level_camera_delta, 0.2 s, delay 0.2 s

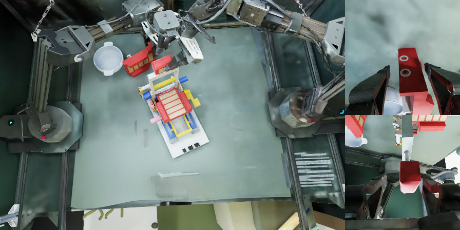R -31 566 312, -64 71 -30, 43 0 -90, 49. L -93 800 491, -14 99 -9, 54 0 -84, 55. Camera 861, -1 97 26, 100 1 0

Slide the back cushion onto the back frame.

R495500488498498501501 L501508497499500502501
